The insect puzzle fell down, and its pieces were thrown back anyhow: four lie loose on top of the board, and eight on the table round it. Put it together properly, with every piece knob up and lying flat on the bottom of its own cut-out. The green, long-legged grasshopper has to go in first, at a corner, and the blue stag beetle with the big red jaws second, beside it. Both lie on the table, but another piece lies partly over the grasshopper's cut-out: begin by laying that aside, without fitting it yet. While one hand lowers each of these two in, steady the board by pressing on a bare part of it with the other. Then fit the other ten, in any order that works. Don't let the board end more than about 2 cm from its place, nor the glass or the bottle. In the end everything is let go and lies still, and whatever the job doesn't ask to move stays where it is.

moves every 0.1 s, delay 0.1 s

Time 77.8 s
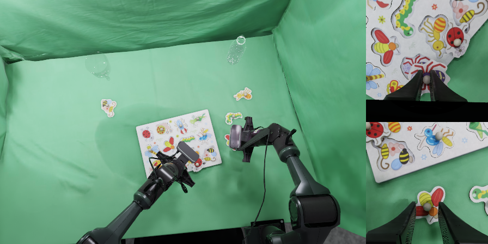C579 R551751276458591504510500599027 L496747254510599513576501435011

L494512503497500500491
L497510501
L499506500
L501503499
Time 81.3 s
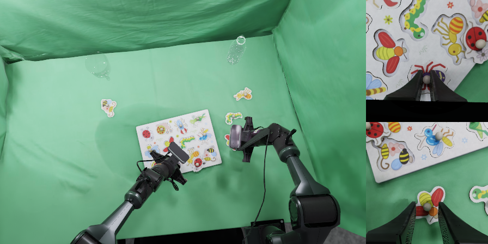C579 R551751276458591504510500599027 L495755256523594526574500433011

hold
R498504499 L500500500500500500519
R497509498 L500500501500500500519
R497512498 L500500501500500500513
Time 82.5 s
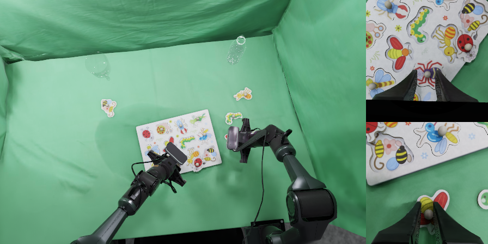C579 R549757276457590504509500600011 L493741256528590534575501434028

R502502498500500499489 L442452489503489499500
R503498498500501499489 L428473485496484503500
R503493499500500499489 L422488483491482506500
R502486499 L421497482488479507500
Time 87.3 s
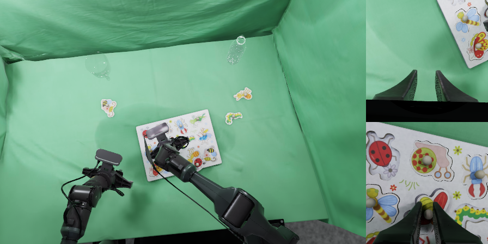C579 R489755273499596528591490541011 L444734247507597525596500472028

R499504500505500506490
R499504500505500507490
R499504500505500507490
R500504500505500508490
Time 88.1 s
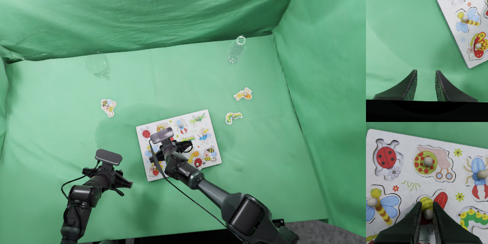C579 R489756273485591539592498540011 L444734247507597525596500472028

hold
hold
hold
hold
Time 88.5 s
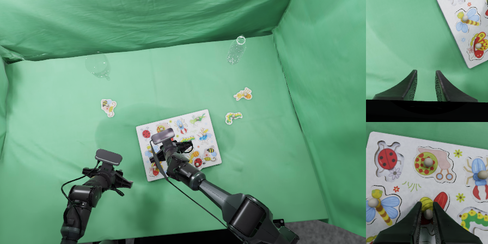C579 R488756273483590540592499540011 L444734247507597525596500472028

R500500500500500500517
R499500500500500500517
R499499500500500500512
hold
R499494500
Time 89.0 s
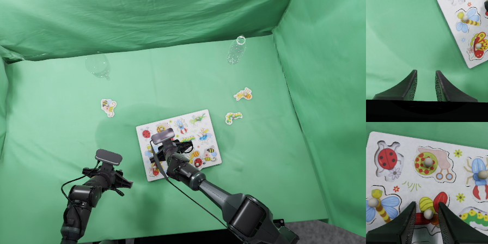C579 R488756273483590540592499540026 L444734247507597525596500472028

R499488500
R503478502500500501500 L506501500500503500500
R506467504501500502500 L511501501499506500500
R527469514500499500500 L524503501499513500500
R549478523498499497500 L536505501498519500500
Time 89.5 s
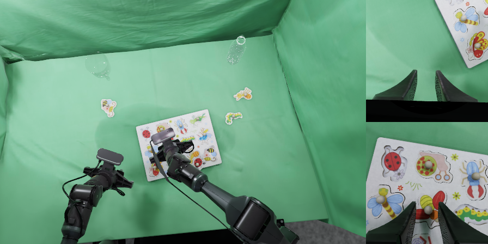C579 R489750273482590540591500541026 L445734248507597525595501468028

R569490530496499495500 L557508501497528499500
R576497531494498494500 L572510502497535499500
R576498531494498495500 L582511501498539498500
R574497531495498497500 L585512500499540498500
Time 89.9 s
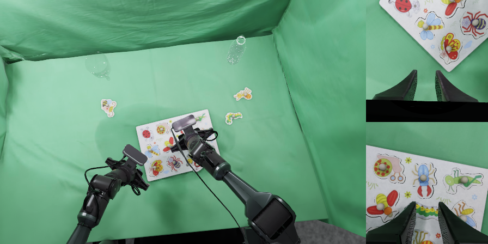C579 R514746284486592535590497543026 L467738250516597517576499435028

R574497531496498498500 L586512500500539497500
R573497531497498500500 L587511501501537496500
R572497530 L587510500503535495500
R569497529 L585510499504534494500
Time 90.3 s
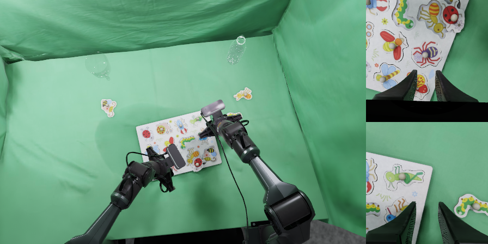C579 R536746294487594532590497544026 L493741251524596511546498411028

R555501523499498502500 L572508497504528495500
R541505519499498502500 L559506497504523495500
R518511510 L533508498501513497500
R502514504 L513512500499507499500
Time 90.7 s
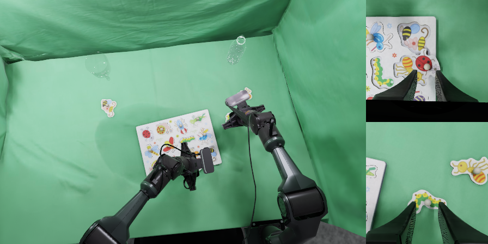C579 R555748302486594531589499545026 L517745253533594507515502401028

R494511502 L501512500498503500500
R493509502 L498510501
R493506501 L498504502
R495503501 L498501501
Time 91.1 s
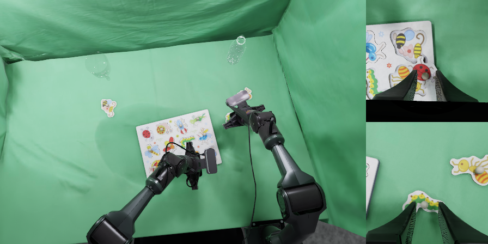C579 R554751302485594530589499546026 L518749253533594505512501401028

R497501501
R497501501
R497501501
R498501501
R497501500
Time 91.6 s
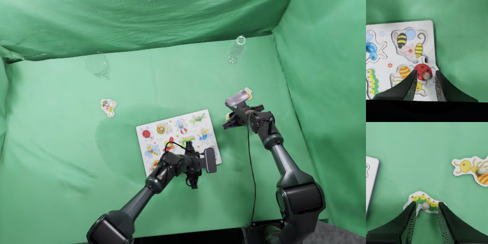C579 R554751302485594531589499546026 L517749253533594505512501401028

R497501500
R497501501
R497500501
R498500501
R497500501
R497500501
R497500501
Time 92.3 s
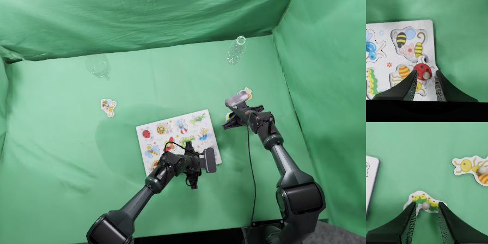C579 R554751302485594530589499546026 L517749253533594504513500401028

R498500501 L500504500
R498500501 L499509501
R498500501 L499512502
R498500501 L500514502
R498500501 L500514502
R498500501 L500512501
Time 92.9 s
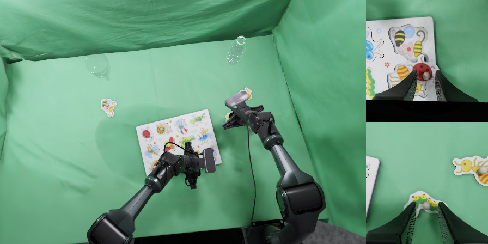C579 R554751302485594530589499546026 L517752253534594504512500401028

R498500501 L500510501
L500510500
L500509500500499500473
L500507500500499500473
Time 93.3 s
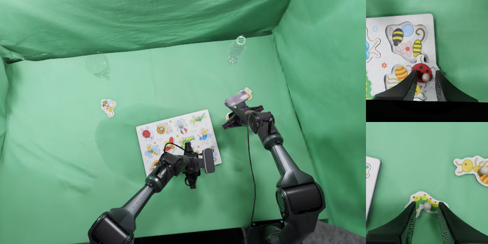C579 R553752302485594530589500545026 L517754253534594505513500401015

L500504501500499500486
L501502501500500501490
L501498501500500501490
L501494501500500501490
L500487501
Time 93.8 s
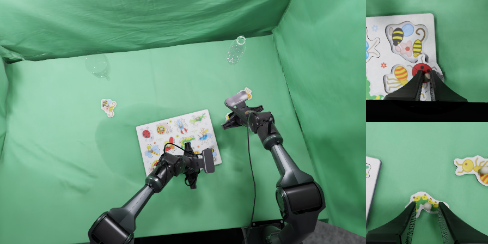C579 R553752302485594530589500545026 L517754253534594505514500401012

L499480502501499501490
L486474509501490502490
L474471518501482504490
L454480530501468506490
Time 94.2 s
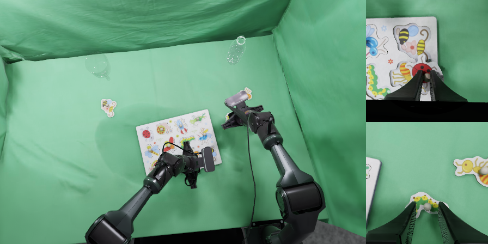C579 R553752302484594530589500545026 L515749254533594507519501402012

L440490538501458508490
L432497542500452509490
L430499544499450510490
L431499543499451509490
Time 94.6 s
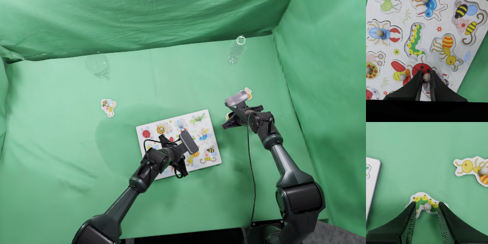C579 R553751302484594530589500545026 L493746267516597519566504425012

L432497542498452509490
L443502535497460507490
L454507527497468506490
L469513517498481504490
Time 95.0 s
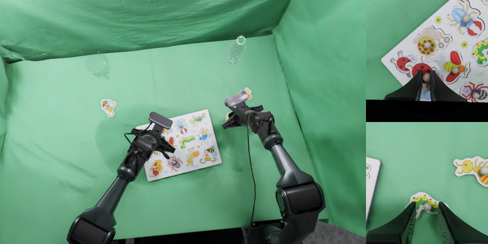C579 R553751302484594530589500545026 L474745279499598520593508464012

L479515510499491503490
L488513507500497502490
L492511506
L495508505
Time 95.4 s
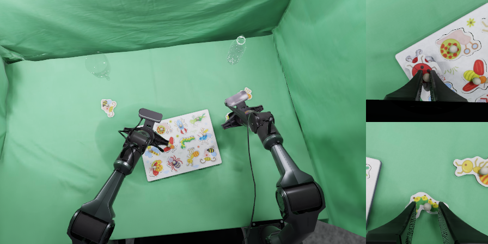C579 R553751302484594530589500545026 L469749281496598518595509471012

L496506504
L497504503
L498503503
L498503503
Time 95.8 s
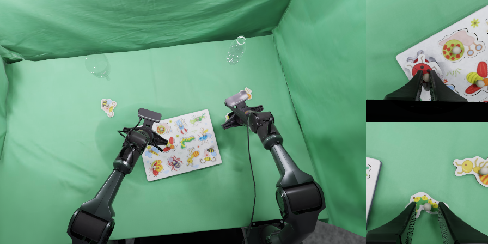C579 R553751302484594530589500545026 L469750281496598518596509472012

L498503503
L498503503
L498503503
L498502502
L499501501
hold
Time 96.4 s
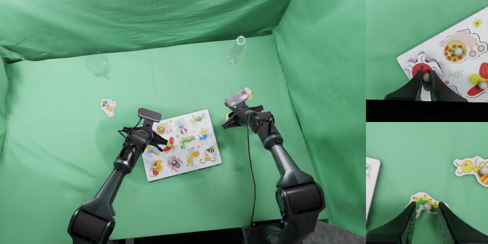C579 R553751302484594530589500545026 L468750282495598519595510471012

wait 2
L499503500
L498506499500501500490
L498508499
L498508500
L499506501
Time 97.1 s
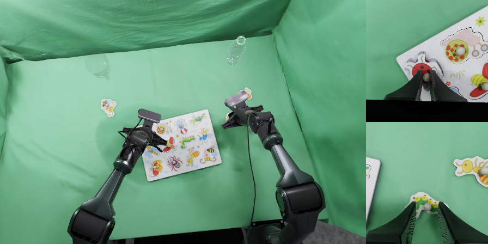C579 R553751302484594530589500545026 L468753281495598519595510471012

L499505501
L500504501
L500504501
L501503500502500498490
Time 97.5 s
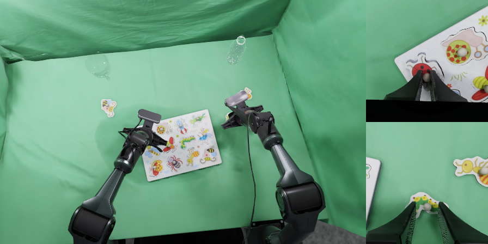C579 R553751302484594530589500545026 L468754282495598519595510471012

L501503500504500496490
L501503500505500495490
L500503499505500494490
L500503499505500493490
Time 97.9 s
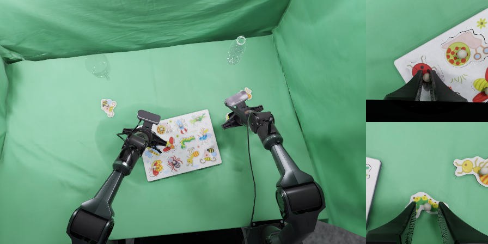C579 R553751302484594530589500545026 L468754282499597525595508471012

L501502499506500492490
L500502499506500492490
L500501500506500492490
L500501499503500495490
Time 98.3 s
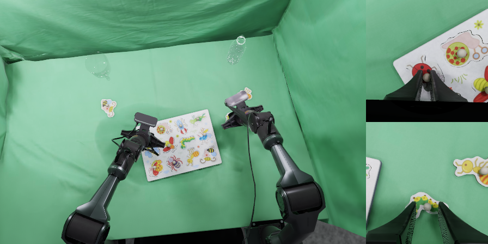C579 R553751302484594530589500545026 L468755282506595531596503471012

L500500499501500497490
hold
hold
hold
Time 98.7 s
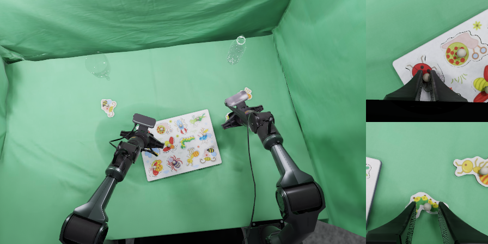C579 R553751302484594530589500545026 L468755282509594533596501471012

hold
hold
hold
hold
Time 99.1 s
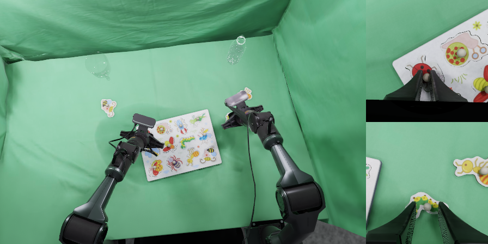C579 R553751302484594530589500545026 L468755282510594533596500471012

hold
R499505500 L500500500500500500518
R499509500 L500500502500500500518
R498512500 L500500502500500500513
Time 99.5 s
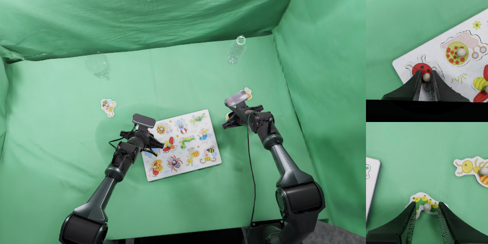C579 R553752302484594531589500545026 L468755282510594533596500471027

R498513498 L501499502
R499513497 L501494502
R500512496 L501488502
R501511496 L497476505503498499500
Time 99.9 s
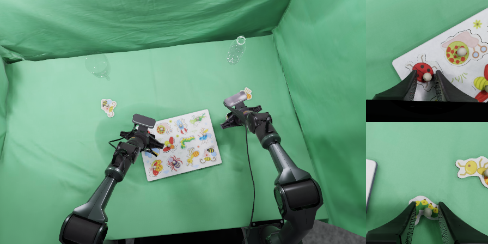C579 R553755303484594531589500545026 L467755281509594532596500471028

R501511496 L495465509506497498500
R500509496499499500473 L476466526506488498500
R501507496499499500473 L457473540505480499500
R501504495499499499488 L441483549503473499500
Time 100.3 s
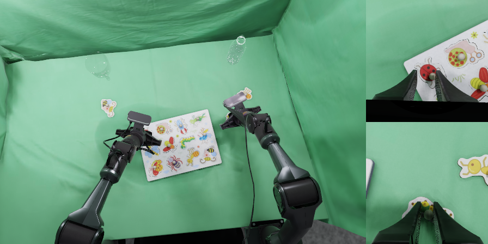C579 R552757303484593532589500545011 L462746288508592538598499481028

R501502496498499499490 L434493552502471501500
R501498496498500499490 L433499552502471501500
R501494496498500499489 L435500551503472501500
R501487496 L445502542503477501500
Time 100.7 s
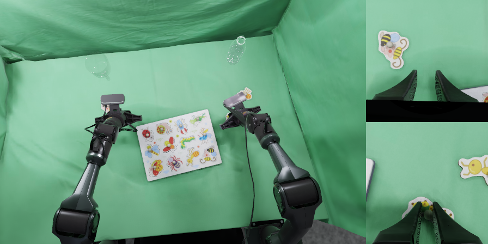C579 R552757302484594531589500545011 L443745303497591540600499510028

R500481497 L456504534502482502500
R491471494499498499490 L471509520500489502500
R482466489498496498490 L481512510500495502500
R461473477495494497490 L488511504
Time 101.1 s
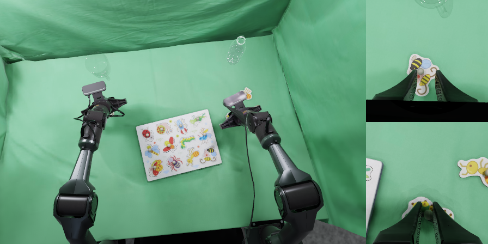C579 R550750301484594529589501546011 L428749312488591540596500529028

R446484468493492496490 L491508504
R435493462492491495490 L494504504
R433497460491491494490 L496502504
R436499462491491493490 L498500504
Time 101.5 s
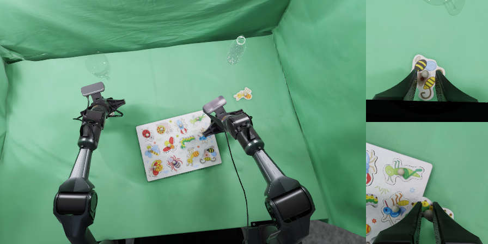C579 R528745291485597521584501555011 L427751312488591539596500530028

R440501463491492493490 L498500504
R454506470493493493490 L498500504
R466509476495495494490 L498500504
R481513484497498496490 L498500504
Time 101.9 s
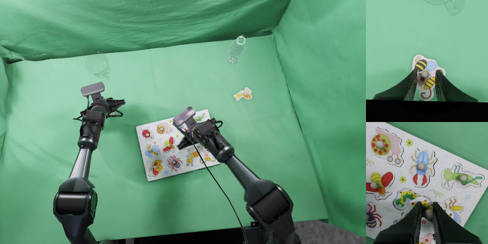C579 R510746281488598513578501562011 L427751312488591539596500530028

R492514490498500497490 L498499504
R498512494 L498499503
R499510496 L499498503
R501507497 L499498502
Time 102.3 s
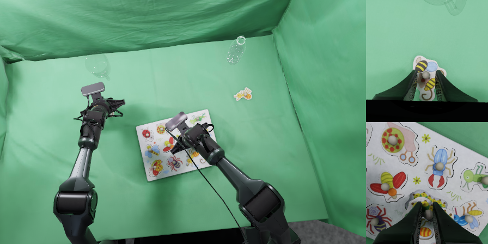C579 R506750278490599511578501562011 L427751312488591540596501529028

R502505497 L499498502
R503504498 L499498502
R504504499 L499498502
R504503499 L499498502
R504503499 L500498502
R504503499 L499498502
R504503499 L499498502
R504503499 L499498502
R504503498 L499498502
